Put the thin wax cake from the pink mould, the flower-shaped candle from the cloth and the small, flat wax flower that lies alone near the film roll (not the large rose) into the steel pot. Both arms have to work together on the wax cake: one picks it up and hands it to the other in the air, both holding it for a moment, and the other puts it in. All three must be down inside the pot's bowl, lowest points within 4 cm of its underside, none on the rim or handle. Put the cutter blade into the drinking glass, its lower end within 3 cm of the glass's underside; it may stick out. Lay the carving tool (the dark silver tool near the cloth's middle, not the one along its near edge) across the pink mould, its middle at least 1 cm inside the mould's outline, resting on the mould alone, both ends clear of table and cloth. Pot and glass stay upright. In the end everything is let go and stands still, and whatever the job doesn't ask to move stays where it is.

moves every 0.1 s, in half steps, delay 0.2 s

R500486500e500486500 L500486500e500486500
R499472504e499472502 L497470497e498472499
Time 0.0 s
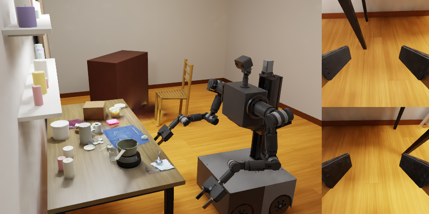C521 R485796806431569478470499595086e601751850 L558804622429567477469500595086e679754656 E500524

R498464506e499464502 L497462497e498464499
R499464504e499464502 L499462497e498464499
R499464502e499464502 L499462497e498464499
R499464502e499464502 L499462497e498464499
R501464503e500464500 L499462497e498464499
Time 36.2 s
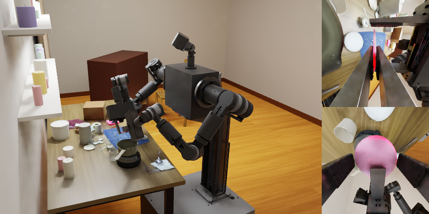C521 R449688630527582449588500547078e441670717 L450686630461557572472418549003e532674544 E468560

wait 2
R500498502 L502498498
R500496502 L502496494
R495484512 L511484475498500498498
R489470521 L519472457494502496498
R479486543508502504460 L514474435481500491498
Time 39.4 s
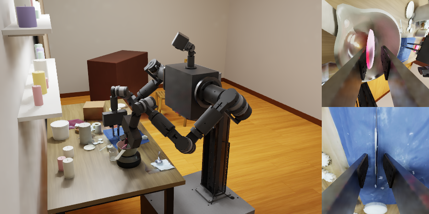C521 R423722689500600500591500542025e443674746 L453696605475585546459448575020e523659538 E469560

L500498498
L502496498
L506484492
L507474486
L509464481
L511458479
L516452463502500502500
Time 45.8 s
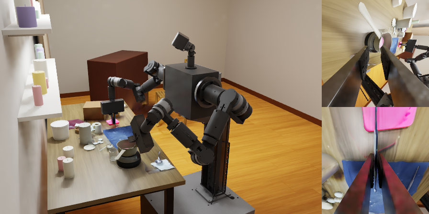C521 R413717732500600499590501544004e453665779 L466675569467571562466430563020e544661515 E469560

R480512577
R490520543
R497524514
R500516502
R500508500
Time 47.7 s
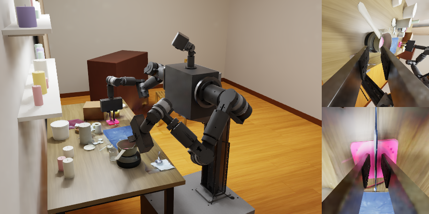C521 R407721753500600499590500543017e461660790 L466675570467571562466430563020e544661515 E469560

R500442500
R500436500
R498438492
R497440484498504500500
R493460442494518500523
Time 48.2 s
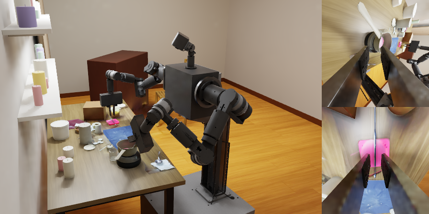C521 R408709752500600499590500543017e456658788 L466675570467571562466430563020e544661515 E469560

R488482403490528501523
R484492377486530499507
R484496369486534499500
R483498365486534499500
R484498367486534499500
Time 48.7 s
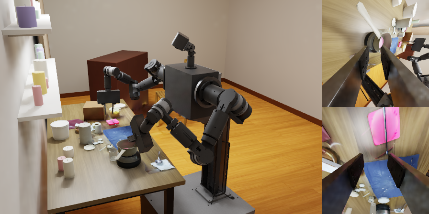C521 R405701732500600491598502521040e446661777 L466675570467571562466430563020e543661515 E468560

R484496367484534501500
R485496365484534501500
R486498367486534499500
R486500369486534499500
R490516402490526501500
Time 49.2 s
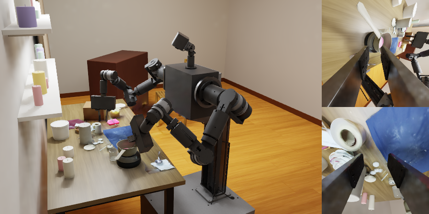C521 R401701693495598478599501483040e438666754 L466675570467571562466430563020e543661515 E468560

R494532434494516500500
R496550470498508498500
R500562492
R502564502
R502564500
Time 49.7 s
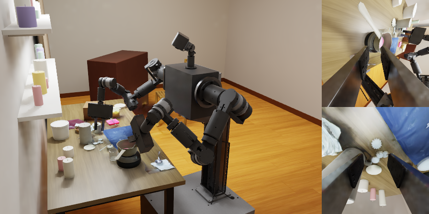C521 R398708677492596474595500470040e438670743 L466675570467571562466430563020e544661515 E468560

R500546500
R500526502
R500510500
hold
hold
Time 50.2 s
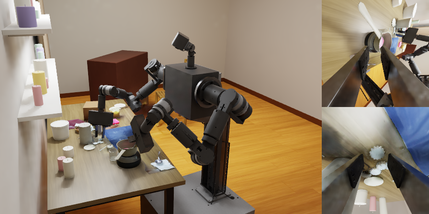C521 R398720677492596474595499470040e442674745 L466675570467571562466430563020e544661515 E468560

hold
R502506502498498502500
R504510502
R506514502
R504516500
R502512500
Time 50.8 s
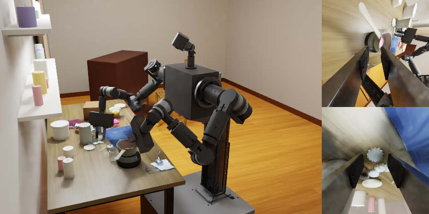C521 R399722677492596473596499471040e443675746 L466675570467571562466430563020e544661515 E468560

R500506500
R500502500500500500475
R500502502500500500475
R500500502500500500487
R502500500500500500487
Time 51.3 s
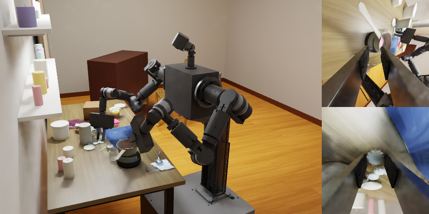C521 R400724677492596473596500471029e444676747 L466675570467571562466430563020e544661515 E468560

R502500500500500500487
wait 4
R500494500
R500486500
R506466492
R511448481496498500490
R533444450492492502490
R556446423488490503490
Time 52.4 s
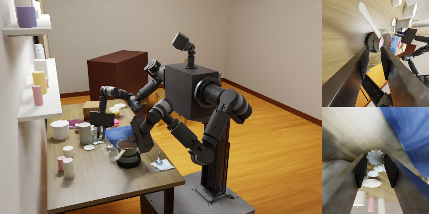C521 R400719677492596473596500471029e443675745 L466675570467571562466430563020e544661515 E468560

R568446404486488503490
R570448400486486503490
R572448398486486503490
R572448398486486501490
R572448398486486501490
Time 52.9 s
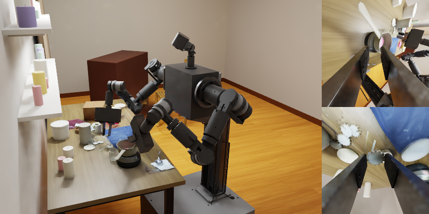C521 R416705655493592462598499480029e443675734 L466675570467571562466430563020e544661515 E468560

R574448397486486503490
R574448399486486503490
R572450400486488503490
R566464406490492503490
R563478412494494500490
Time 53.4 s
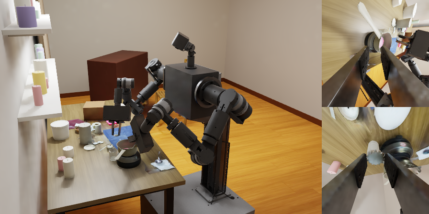C521 R435692629497587450600499492029e444673715 L466675570467571562466430563020e544661515 E468560

R559492418
R555500421
R538516440
R525530456e501492490
R510544473e492498508
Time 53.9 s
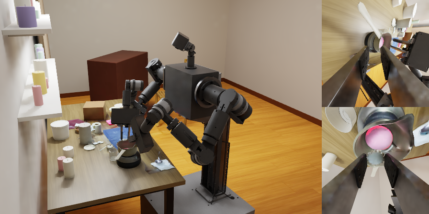C521 R452689605499584446600499496029e449669699 L466675570467571562466430563020e544661515 E468560

R501548486
R500540494
R500528498
R500516500e487494511
R500506500e483488509
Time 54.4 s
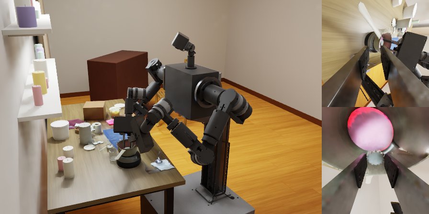C521 R453699601499584446600499496029e450670699 L466675570467571562466430563020e544661515 E468560

hold
hold
hold
hold
R500500500500500500514
R500500500500500500508
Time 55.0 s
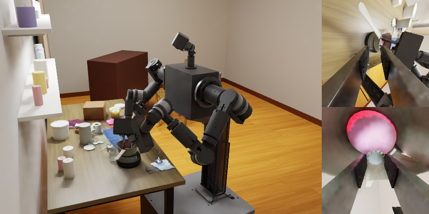C521 R453701601499585447600499496029e449669701 L466675570467571562466430563020e544661515 E468560

hold
hold
hold
hold
hold
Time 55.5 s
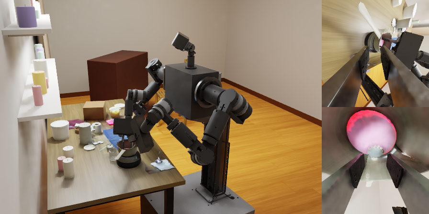C521 R453701601499585447600499496037e448669701 L466675570467571562466430563020e544661515 E468560

hold
R500498500
R500478504
R501460510
R501446520
R504438530e476474499
R512456559e479496523
R517478585
R524500605508504500519
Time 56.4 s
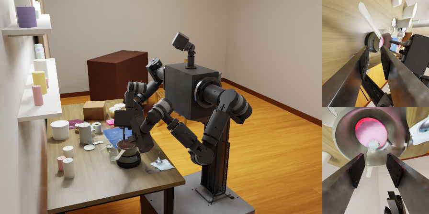C521 R454689607499584446600499496037e445666701 L466675570467571562466430563020e544661515 E468560

R527512615514506497519
R529528621528514492506
R529538627539522490500e522520495
R530542628545524489500e527520488
R532542628545524489500
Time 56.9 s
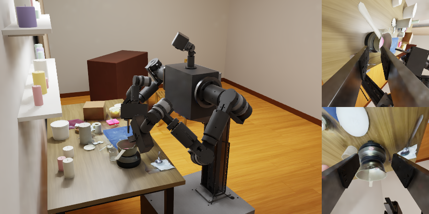C521 R460692636497592461599497486056e445671710 L466675570467571562466430563020e544661515 E468560

R532542628545522489500
R532542630547524487500
R529544620545522487500e500514536
R529544613541520490500e487510551
R514548575526514494500
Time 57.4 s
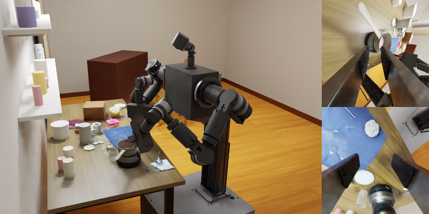C521 R468704670504600502593497462056e452677710 L466675570467571562466430563020e544661515 E468560

R508552536512506497500
R503538514506502498500e482494535
R500520506e473484524
R498506502
hold
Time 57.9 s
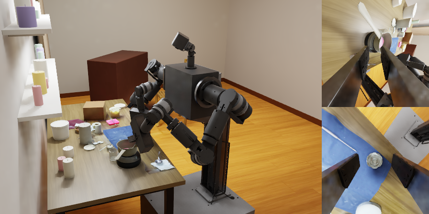C521 R472715684510598518589500455056e450679721 L466675570467571562466430563020e544661515 E468560

hold
hold
R500506500
R498512500
R498522500
R498530500e493498522
